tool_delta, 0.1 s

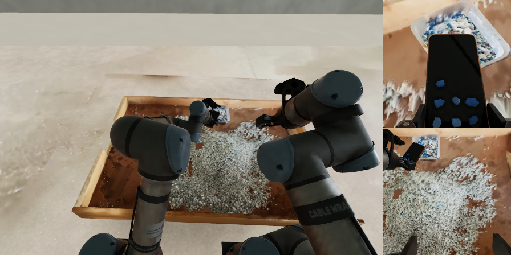R 296 474 437, 3 88 48, 100 -2 -2, 88. L 118 810 783, 27 82 50, 88 -1 -47, 73. Camera 901, 1 74 67, 100 -1 0

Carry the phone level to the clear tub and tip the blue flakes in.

L500505504500500500459
